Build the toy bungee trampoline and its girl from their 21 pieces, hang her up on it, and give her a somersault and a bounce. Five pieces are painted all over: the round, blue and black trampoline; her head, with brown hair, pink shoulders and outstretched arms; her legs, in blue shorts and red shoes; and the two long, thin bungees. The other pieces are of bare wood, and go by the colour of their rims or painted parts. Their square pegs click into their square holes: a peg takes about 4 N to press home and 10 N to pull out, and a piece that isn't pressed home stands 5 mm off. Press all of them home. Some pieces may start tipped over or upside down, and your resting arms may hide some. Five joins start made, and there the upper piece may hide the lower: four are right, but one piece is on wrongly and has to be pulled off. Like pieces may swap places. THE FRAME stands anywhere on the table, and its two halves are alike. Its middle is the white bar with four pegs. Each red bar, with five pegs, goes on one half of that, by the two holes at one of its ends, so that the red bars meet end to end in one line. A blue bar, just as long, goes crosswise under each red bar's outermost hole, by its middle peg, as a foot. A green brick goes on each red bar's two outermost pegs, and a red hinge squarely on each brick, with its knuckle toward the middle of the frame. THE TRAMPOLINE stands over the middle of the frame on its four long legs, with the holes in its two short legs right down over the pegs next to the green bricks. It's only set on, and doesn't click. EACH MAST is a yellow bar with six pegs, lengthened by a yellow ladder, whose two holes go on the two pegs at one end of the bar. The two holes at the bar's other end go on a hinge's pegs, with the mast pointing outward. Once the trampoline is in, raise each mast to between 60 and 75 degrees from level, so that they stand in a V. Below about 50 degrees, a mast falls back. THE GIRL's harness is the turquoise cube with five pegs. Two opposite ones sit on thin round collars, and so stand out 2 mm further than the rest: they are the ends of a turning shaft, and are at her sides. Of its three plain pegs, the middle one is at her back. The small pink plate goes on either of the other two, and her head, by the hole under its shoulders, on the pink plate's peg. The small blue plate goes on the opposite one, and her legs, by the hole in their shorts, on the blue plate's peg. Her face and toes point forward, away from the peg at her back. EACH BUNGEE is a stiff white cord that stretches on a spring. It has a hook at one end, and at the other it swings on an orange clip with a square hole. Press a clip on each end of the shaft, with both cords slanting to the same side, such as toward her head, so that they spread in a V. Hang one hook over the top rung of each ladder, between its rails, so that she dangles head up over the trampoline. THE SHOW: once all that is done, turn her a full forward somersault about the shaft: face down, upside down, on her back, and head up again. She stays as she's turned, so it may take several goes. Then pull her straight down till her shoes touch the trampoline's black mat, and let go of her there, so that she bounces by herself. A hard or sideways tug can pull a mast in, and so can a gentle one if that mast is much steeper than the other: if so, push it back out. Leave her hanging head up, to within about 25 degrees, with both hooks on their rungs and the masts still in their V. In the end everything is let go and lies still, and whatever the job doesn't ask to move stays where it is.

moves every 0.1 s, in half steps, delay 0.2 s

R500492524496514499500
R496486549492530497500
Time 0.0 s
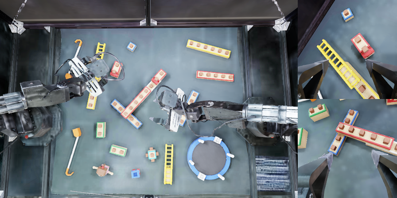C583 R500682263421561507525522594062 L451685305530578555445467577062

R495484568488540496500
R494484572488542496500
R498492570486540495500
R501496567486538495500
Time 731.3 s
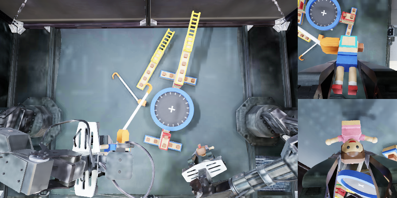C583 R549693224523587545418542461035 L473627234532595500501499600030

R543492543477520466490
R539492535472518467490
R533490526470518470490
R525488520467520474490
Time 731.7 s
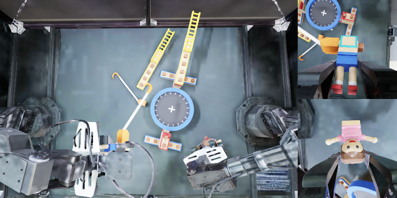C583 R556693232543584532423553464035 L473627234532595500501499600030

R520488517466520475490
R513484512462520480490
R507484510461520482490
R499484509461520486490 L507516507504486505490
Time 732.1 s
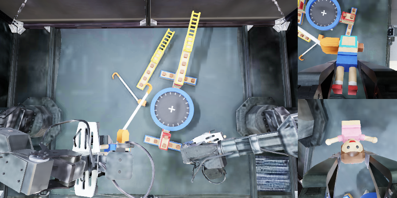C583 R560691236558581510427557463035 L473627234532595500501499600030

R491484509458522489490 L515528513507472510490
R480482508458522494490 L520544517512464514490
R470480508460522498490 L523544516515462513490
R462480512459522502490 L523544516517462510490
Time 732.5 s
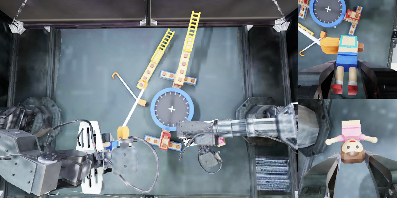C583 R560689239563576483426553460035 L474631236528596506490497599030

R456480513459522505490 L521544518519462509490
R449478520460524508490 L520544517520464507490
R444476523462524512490 L520544517520464507490
R436476533464524516490 L519542519522464504490
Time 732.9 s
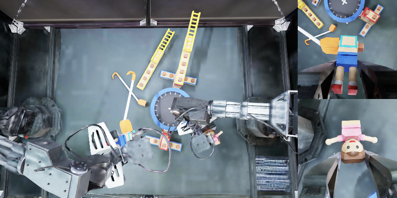C583 R554686242558570458419543459035 L478639239518596522467485593030

R431474537464524519490 L519540519523462502490
R429474543468524521490 L516536519524466500490
R430476545470522520490 L514532518523468499490
R444480536477516518490 L511522513518476499490
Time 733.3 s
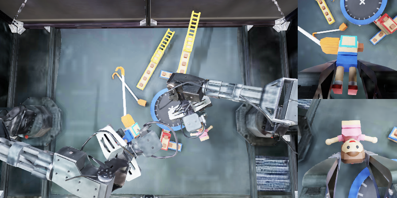C583 R543682248543564437410527466035 L481648242509593537447473580030

R446478537480514518490 L511518513517478497490
R441478541480514520490 L511520513518478496490
R439478547480516520490 L509520511519478494490
R438478551483516520490 L510518510519478494490
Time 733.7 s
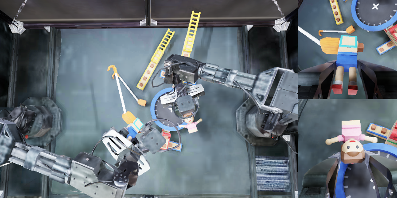C583 R534680254531560426405515473035 L482652244503589546437466570030

R437478553485516521490 L507520510521480495490
R436476555486514522490 L509520511522480494490
R454480536490510517490 L506510509516486495490
R453482538491508516490 L507510507516486495490
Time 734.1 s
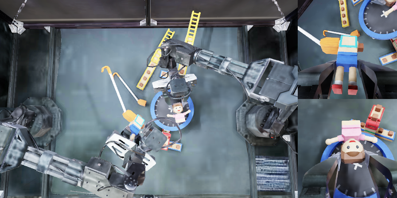C583 R524678263516556419402503482035 L484657246499583555427462556030

R444480543491508519490 L507512510517482493490
R437478553490512520490 L507514510520480492490
R457480538492508514490 L504506508515488493490
R453482535493508513490 L507506507516488492490
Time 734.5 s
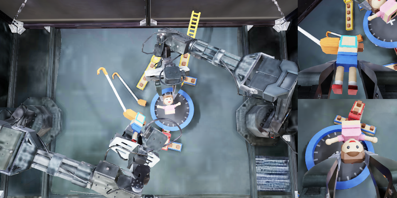C583 R514675272504553415401491489035 L486661247495577564420459543030

R439480537495508514490 L509508509520486490490
R429480543495510516490 L507514510523484489490
R452482532496508512490 L504506508516488492490
R452482522497506510490 L505506506517488490490
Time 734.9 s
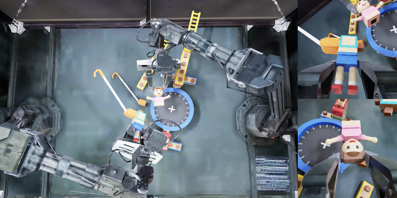C583 R504674279496551414401484495035 L487664249493571570415459533030

R445484514497504510490 L504508508520488490490
R444484509497504510490 L505508506520488490490
R452484505497502508490 L504506505517490493490
R470482498498500506490 L506510509521488488490
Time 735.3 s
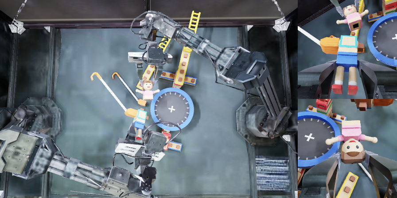C583 R497674284490551414402481500035 L488666250492565575411461524030

R484484491498498506490 L509508509525486483490
R493484490498496506490 L509508509523488485490
R494484491499496504490 L506504509521492488490
R495486489 L506502509519492487490
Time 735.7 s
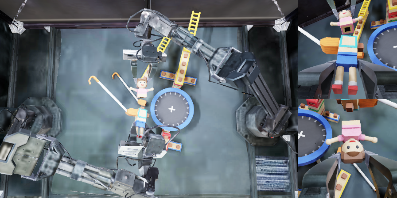C583 R491674286487550414402479502035 L489669251490557582407465513030

R495484489 L505502511518492489490
R495486489 L503504512518494489490
R495486489 L502500511515494489490
R495486489 L500498507512496494490
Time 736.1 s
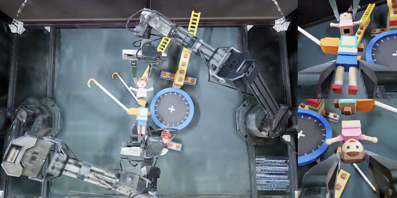C583 R491674286487550414402479502035 L490672252490548587404472504030

R495486489 L498496503507498497490
R495486489 L496494502
R495486489 L496492502
R496488492 L496492502
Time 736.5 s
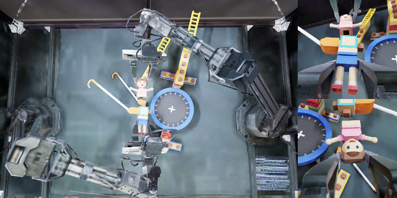C583 R491674286487550414402478502035 L491673253490545589403475502030

R498490496 L496492502
R500494497 L496492502
L496492502
L497494500
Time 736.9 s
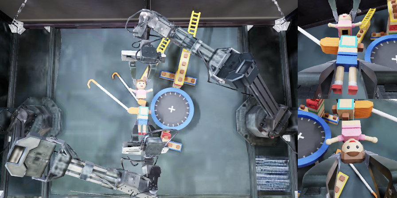C583 R490672285488550414403477501035 L491673253490545589403475502030

L498494499
L500496500
L500496500
hold
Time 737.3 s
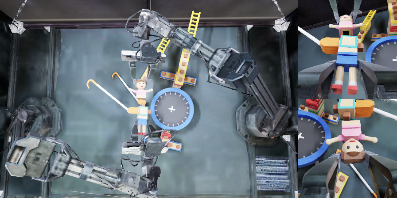C583 R490672285488550414403477501035 L491672254489544589403475501030

hold
hold
hold
hold
L500496500
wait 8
R506498495498502503490
R511498491495504504490
R512496494496504505490
R506498495
R502502494
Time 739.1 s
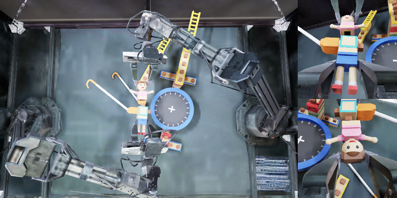C583 R492671283486548413403476502035 L490672254489543589403475501030

R501504496
R501502496
R499502494
R500504493
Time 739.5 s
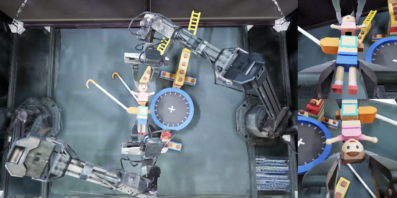C583 R492671282485547413403476504035 L490672254489543589403475501030

R500502493 L500498503
R499502494
R498502496499498502490 L500498503
R498502496 L501500506
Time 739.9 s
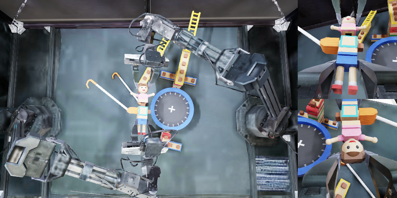C583 R492671281485547413403476504035 L491672254489543589403475501030

L499500504
R500504497 L499500504
R500504497 L499502504
R500504497 L499502504
R500504497 L499502504
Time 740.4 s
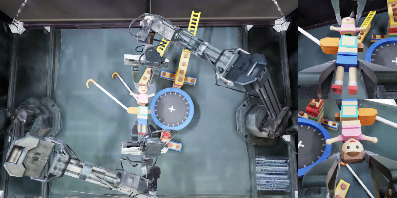C583 R492671280485547413403475504035 L491671254490544589403476501030

R500504497 L499502504
R500504497 L499502504
R500504497 L499502504
R500504497 L499502504
R500504497 L499502504
L499502504
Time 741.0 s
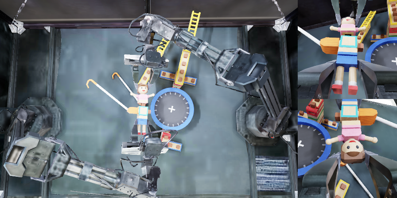C583 R492671280485547413403475503035 L491671254490544589403475501030

L499502504
hold
L500502503
L500502503
L500502503
L500502503
L500502503
L498502503
L498502503
L498502503
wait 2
R494496474498494499490 L499498514503496500490
R492492447497490498490 L501494526506494499490
R490488439496488499490 L503492534507492497490
R487486429493486500490 L504490545508490496490
R484484419492484501490 L506486556510488497490
R483482408492480501490 L506486566511486495490
R483484411493480503490 L508488567510486497490
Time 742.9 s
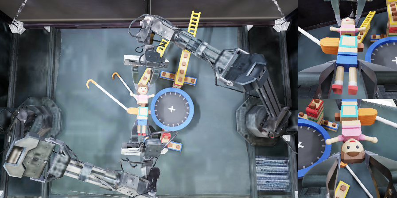C583 R492671280485546412403475504035 L491671253490543590403475502030

R484486414494480501490 L508490567508488496490
R484486414496482502490 L506492566508486496490
R484488414496482502490 L506492566508486496490
R486492431497486500490 L504496552506490499490
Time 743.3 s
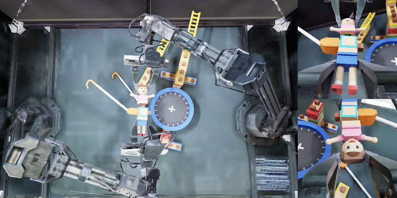C583 R492670279485544412403475504035 L491670253491542590403476502030

R490496443500488500490 L502500541503492500490
R492498453501490498490 L503502534503492500490
R491496451500490500490 L503502534503492500490
R492498460503492500490 L502502528501494498490
R495496466503492500490 L499504522
R496496472503494500490 L500504517500494500490
R496496478 L499504514
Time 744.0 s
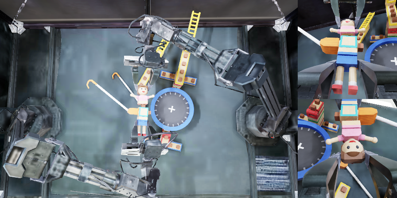C583 R492671279486545412403476503035 L491671253491543590403476502030

R497496483503496500490 L499504509500496500490
R498498489 L498506506
R500498490504498498490 L498506503499498502490
R500496490 L498504503
R499496492 L499504504
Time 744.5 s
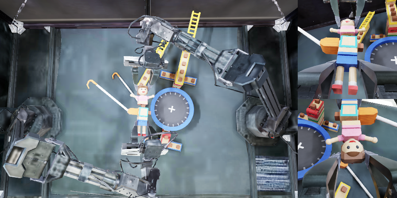C583 R492671279486546412403476503035 L491671253491543590403475502030

R500494493 L499502504
R500496493 L499502504
R500494493 L499502504
R499494492 L499502504
R499494492 L499502504
R499494492 L499502504
R499494492 L499502504
R500494493 L499502504
R499494492 L499502504
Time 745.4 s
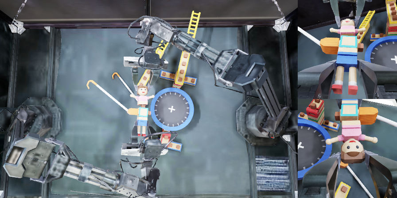C583 R492672279486546412403477503035 L491671252491544590403475502030

R500492493 L499502504
R500494493 L499502504
R499496494499500504490 L501502508
R498498499497502508490 L502500511501496498490
R499492494494502508490 L501500513
R499486487495500506490 L503500517
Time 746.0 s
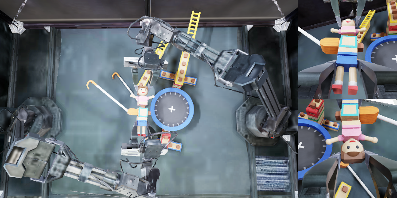C583 R492673279486546412403477504035 L490672252490544589403475502030

R498484489 L505496516
R496486495 L507496510
R497488498 L506494512502500497490
R497492498503500502490 L508490513505500496490
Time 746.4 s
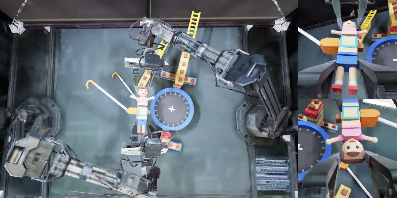C583 R492673278485544411403476505035 L490672253489544589403474501030

R497496498 L505490514505500496490
R498498499505498504490 L505490514
R501498498 L503494512502498497490
R502498497 L502496511
R502494497500498503490 L501498508501498498490
R502490494 L500500507
R502488494498500503490 L503500507
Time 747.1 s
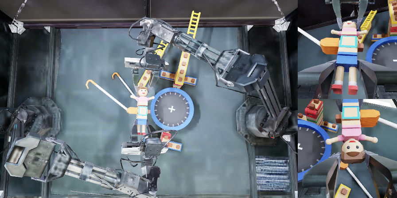C583 R492673278485544412403475505035 L490672253489543589403474501030

R499484494 L505500506500500497490
R498486496 L506498509
R497486498502500504490 L507494510502500497490
R496490499503498502490 L507492510
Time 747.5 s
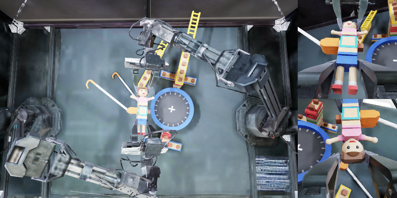C583 R492673278484543411403475505035 L490672254489543590403474501030

R494496501 L506490512505500496490
R497500500 L505492511
R500506497503498500490 L501496508501498498490
R502504497502498501490 L501500506
R504500495 L499502504498498499490
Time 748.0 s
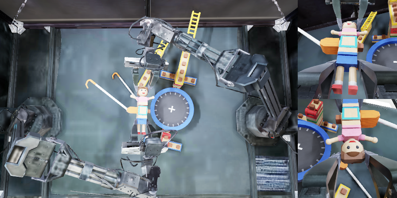C583 R492672278484544412403475504035 L490671254489542590403474500030

R504498495 L502502501
R502496497502502501490 L504500498500502497490
R502494497
R501494498
R501494498
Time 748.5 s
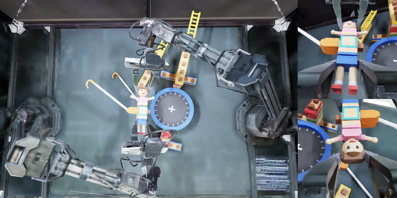C583 R492673278484544412403475505035 L490672254489543590403474501030

R500492500
R498492499
R498492499
R498492499
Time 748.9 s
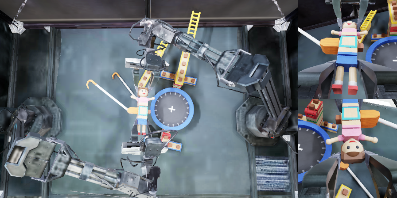C583 R492673278484544412403476506035 L490672254489543590403475501030

R498492499
R498492499
R498492499
R498494499
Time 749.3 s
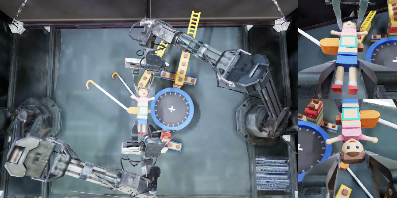C583 R492673278484544412403475505035 L491672254490543590403475501030

R498494499
R498496499
R495492476499494502490 L501494513501496498490
R490488456496492502490 L503492527504494498490
R488484445493488503490 L505490538506492499490
R485482432492486504490 L506486549507490497490
R483480421491484506490 L508486560508490496490
R481480407489480505490 L508486570508488496490
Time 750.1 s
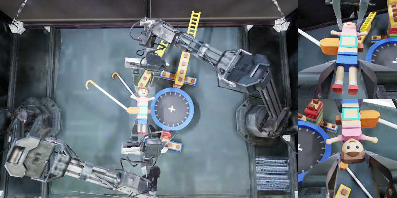C583 R492672278483544412403475505035 L491671254490542590403475501030

R481482410490480503490 L508486570507486497490
R482482413492480504490 L507488569507486497490
R480486411490482503490 L505492568506486499490
R480488411490482503490 L505494568506486499490
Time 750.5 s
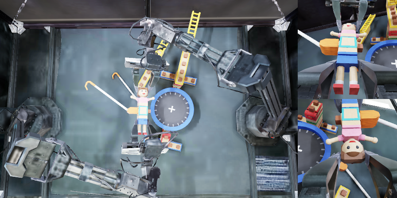C583 R492671277484544412404474505035 L491670254491541591403476501030

R486494431493486503490 L504498552503490500490
R490498446496490499490 L502504538500492500490
R492500457497492500490 L500506530499494502490
R492500457497492500490 L499504532499492502490
R491500464498494499490 L500504524499494502490
R494500471 L499506519497494500490
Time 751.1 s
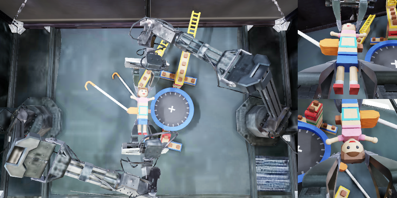C583 R492671277484543411404474505035 L491670254491541591403476501030

R496502478501496498490 L498508513496496502490
R496504482 L497508510
R498504489501498498490 L496510505
R499504494 L497508500496498502490
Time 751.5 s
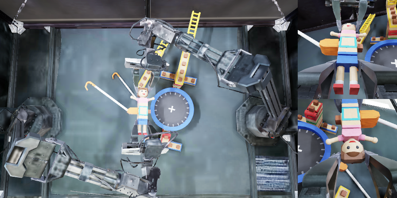C583 R492672277484544412404474505035 L491671254491541591403476501030

R500504500503500500490 L497510498
R502504501 L498508496
L497508498
L497508498
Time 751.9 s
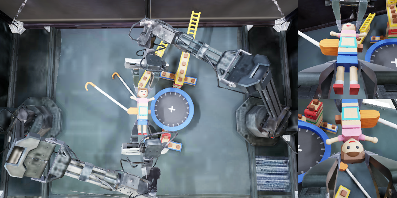C583 R492672277484544412404474505035 L491671253491542590403476501030

L500506497
L500506497
L497508498
L497508498
L497506498
L497506498
L497506498
L497506498
L497506498
L497506498
L498506499
L498504499
L498504499
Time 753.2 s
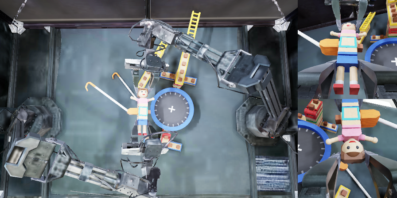C583 R492672277484545412403474505035 L491671253490543590403476501030

L498504499
L498504499
L498504499
R500498500500500500514 L498504499
R500500500498500499514 L498504499
R502498501498500499511 L497504500
R499500509 L502502494
R499500514 L504502488
R499500514 L504502488
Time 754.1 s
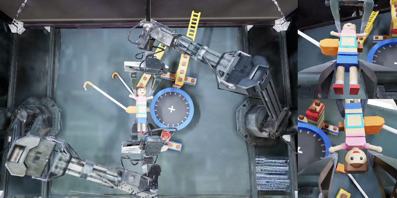C583 R492672275486545412403475502047 L490671255488543589403475499030

R499500514 L504502488
R500494527 L504502488
R503490537 L504502488
R503490544500506500500 L503500490
R503496547500508497500 L504498491
R502502548500510497500 L504498491
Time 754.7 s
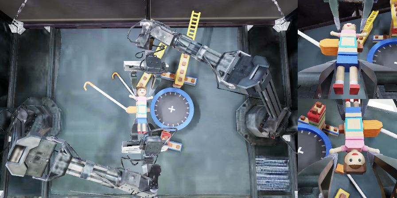C583 R493670275487545412404474500047 L490672255488543589403475499030

R501504546500510497500 L503498492
R502504541498508496500 L503500492
R502504541498508496500 L503500492
R502504541498508496500 L503500492
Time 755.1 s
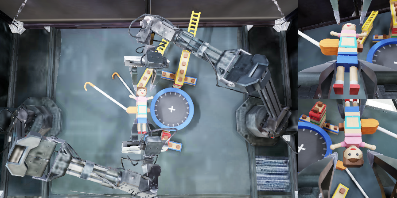C583 R493668278487546412404473500047 L490672255488543589403475499030

R501508536498508499500 L503500492
R501510533498508499500 L503500492
R499510529498510499500 L503498492
R500510527500508497500 L503498492
